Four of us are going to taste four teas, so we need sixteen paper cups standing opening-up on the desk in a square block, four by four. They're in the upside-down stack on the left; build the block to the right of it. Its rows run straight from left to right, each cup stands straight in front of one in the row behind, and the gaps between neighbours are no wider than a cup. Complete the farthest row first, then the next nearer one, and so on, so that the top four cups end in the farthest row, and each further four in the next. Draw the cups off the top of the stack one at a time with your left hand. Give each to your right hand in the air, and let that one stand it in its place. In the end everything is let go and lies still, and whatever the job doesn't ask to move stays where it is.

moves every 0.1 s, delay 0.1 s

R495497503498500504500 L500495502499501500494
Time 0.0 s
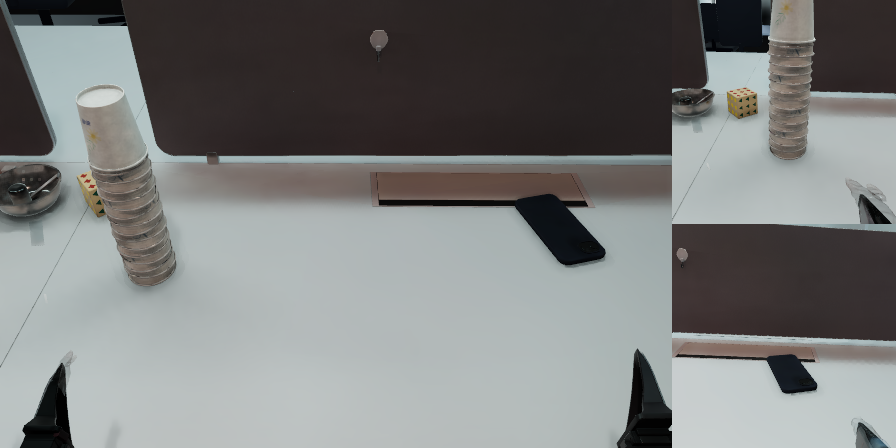C540 R572601325501494600600497499088 L426607323501499600600496499088

R489494506496500508500 L500491503498502501494
R479483511494501518500 L500477513497505502500
R472475515492503526500 L500469522495508502500
R463469520489504535500 L500459535495511503500
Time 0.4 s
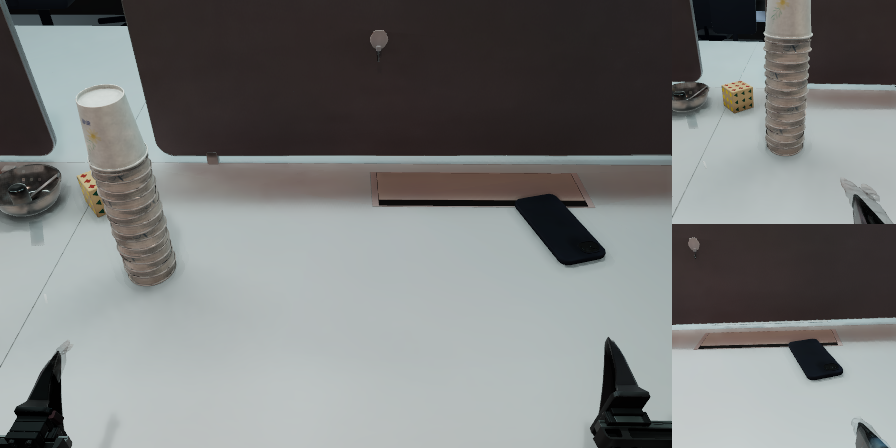C540 R560597330497508600598520502088 L425601330507508599600496493082

R458467523486505541500 L501455542494512504500
R451467526483504546500 L500453550493513505500
R446468526481503548500 L500454553491514506500
R443469526480502549500 L500460555489515506500
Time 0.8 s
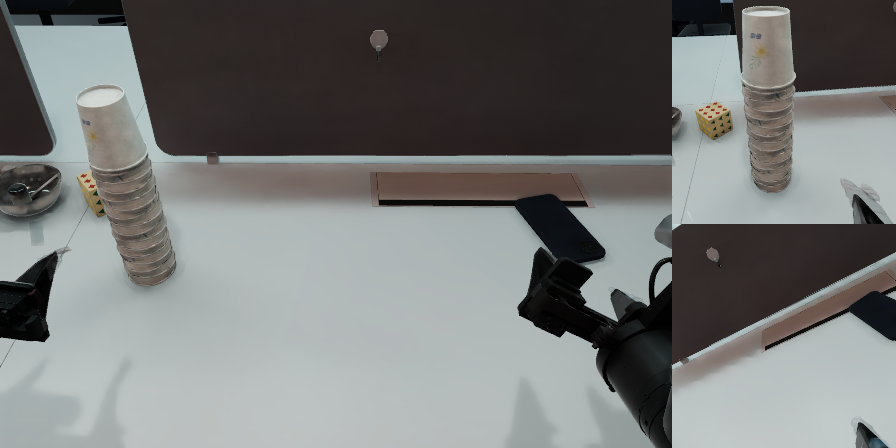C540 R539584340490528596573567488088 L424583350523520595597498477082

R442468526479502550500 L500464555488515506500
R444470524479501548500 L499472552488514505500
R446472522480500545500 L499478549489513505500
R453476518483500538500 L500489541490511504500
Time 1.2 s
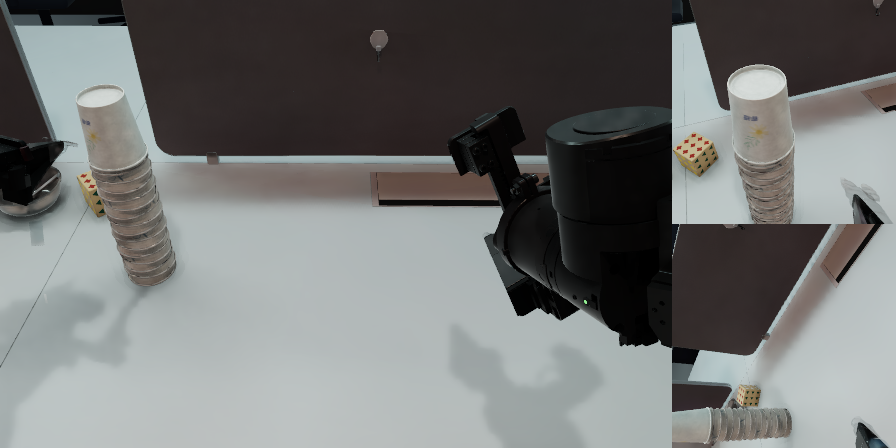C540 R520573349473540588532590469088 L423572369536533587593499462082

R460477515485501534500 L500496536491510503500
R472483510489501524500 L501500524493507502500
R481487507492500517500 L502501515496506502500
R491493502496500509500 L502499505498503501500
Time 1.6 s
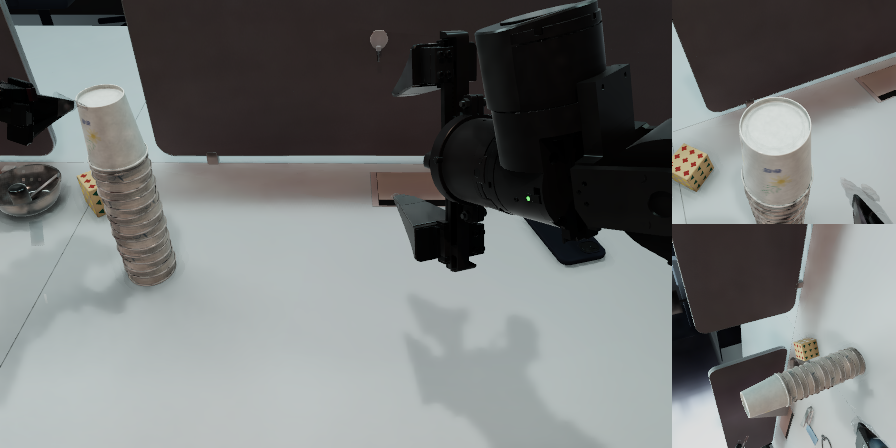C540 R507567354460542581502589455088 L422572380542542581589498455082

R498496500499500504500 L502498501
R501497500 L501498499
R501497500 L501497499
R501497500 L501498499
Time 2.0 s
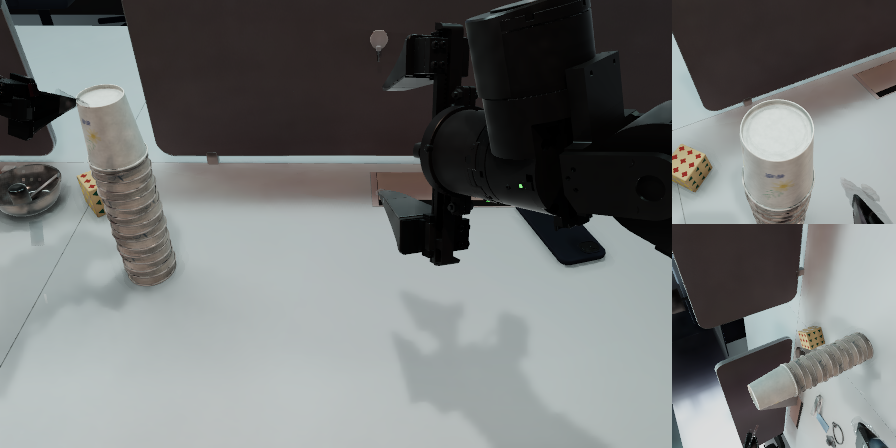C540 R506566354458542581499589454088 L422572381543543580589497454082

R502497500 L501498499
R501497500 L501498499
R501497499 L501498499
R501498500
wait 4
L503503505
L506506509
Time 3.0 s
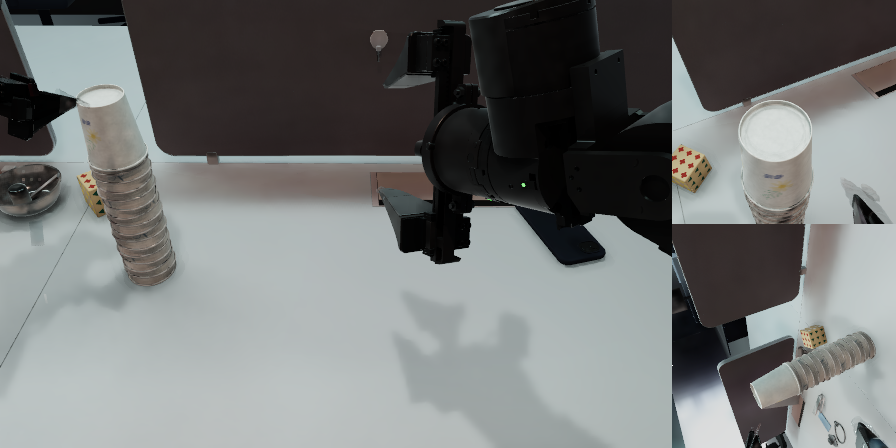C540 R506566354458542581499589454088 L422571381543542580588498453082

L510514520
L512521528
L514525531
L513523531
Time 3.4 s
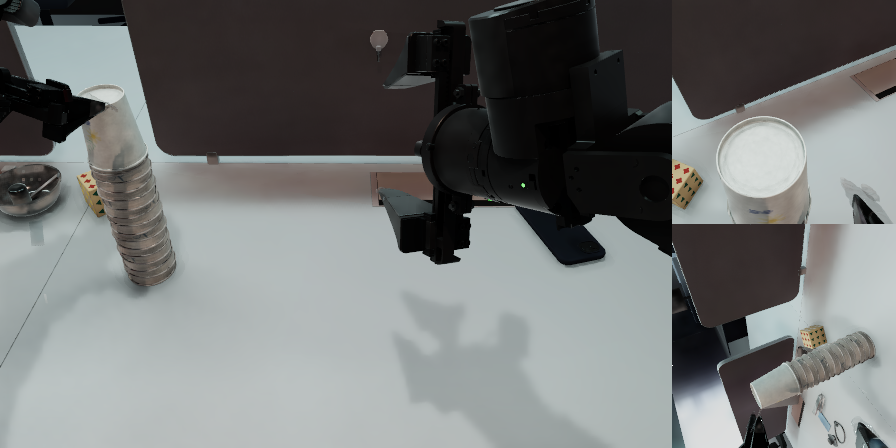C540 R506566354458542581499589454088 L428578389544543579588498452082

L509518525501498500491
L505512520501498500491
L501504511501498500472
L499502506501498500476
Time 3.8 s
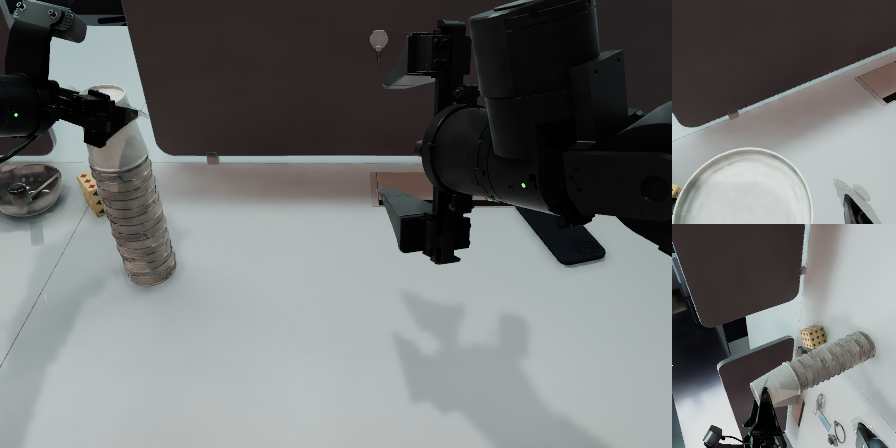C540 R506566354458542581499589454088 L432583396544543579588499452063

L498501503501499500487
L498501503500499500491
L498502502500499500491
L499502502500499500491
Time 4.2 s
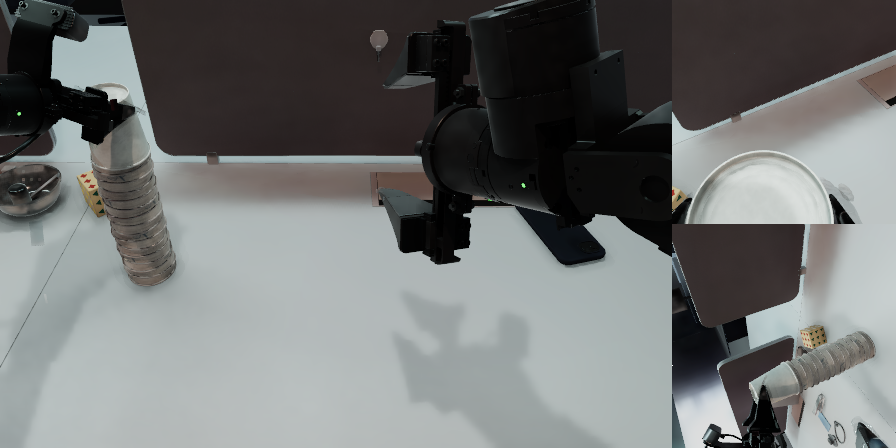C540 R506566354458542581499589454088 L432583396544542579588499452061

L499498501
L499494501
L499478500
L499465499
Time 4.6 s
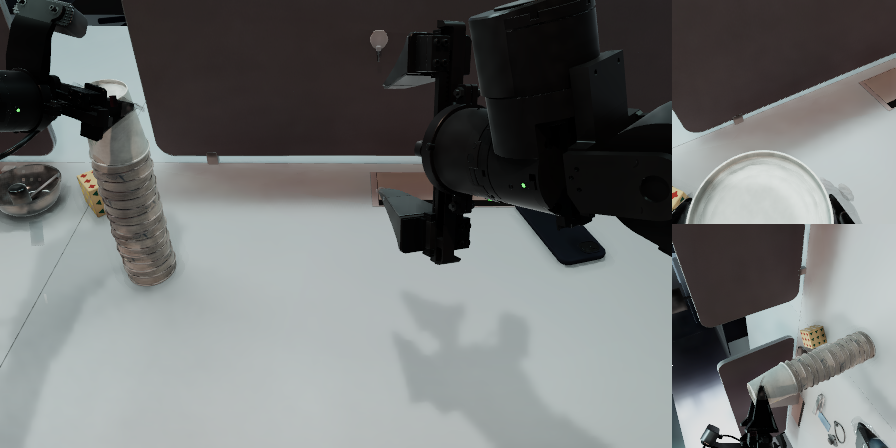C540 R506566354458542581499589454088 L431577397543541580588500452061

L500457498
L500457497
L500466496496499498490
L501474495495499497490
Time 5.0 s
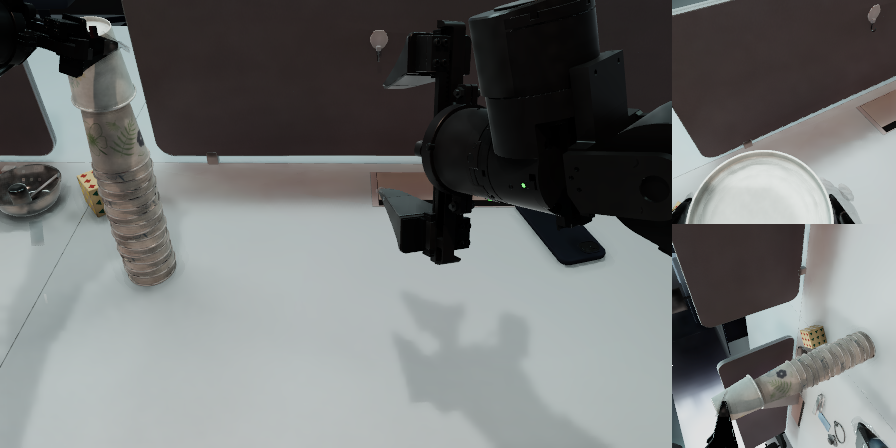C540 R506566354458542581499589454088 L431560397543539581588501453061

L508489493492496492490
L515500490489494487490
L527503485486490480490
L534500481485487474490
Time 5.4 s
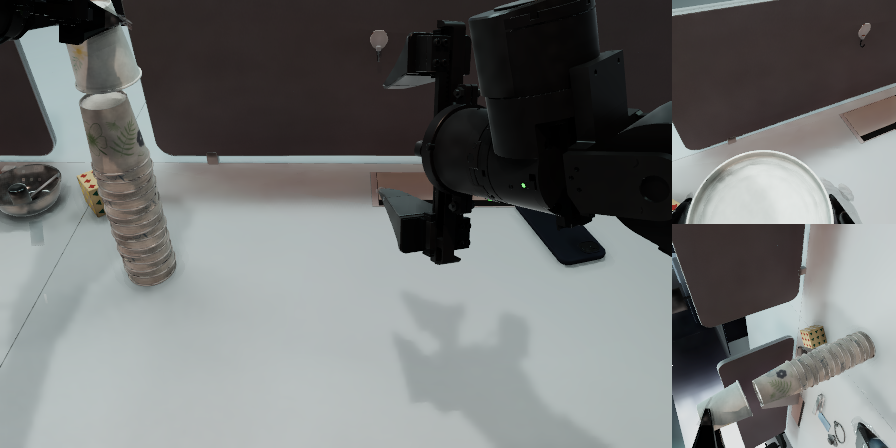C540 R506566354458542581499589454088 L437559394544544579590482460061

L542500478484483469490
L545504477483480465490
L549509475481479462490
L550510475480478461490
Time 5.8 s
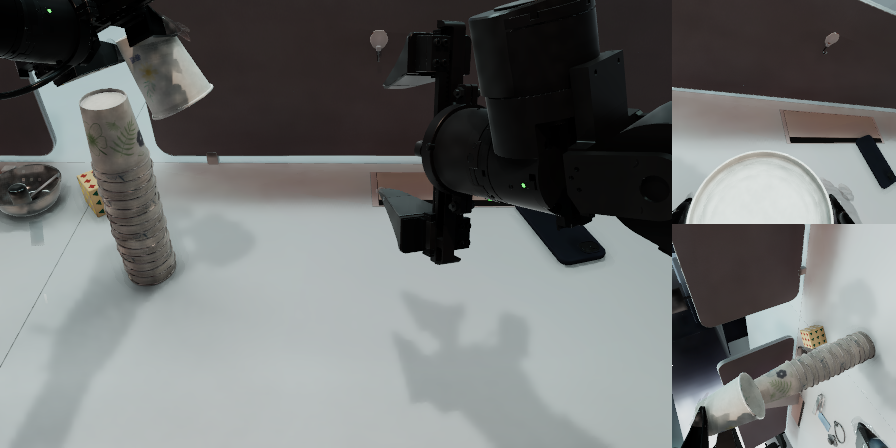C540 R506566354458542581499589454088 L457561384545543578580441487061

L551513475479478460490
L551515475479477460490
L547515477480478462490
L544514479482479464490
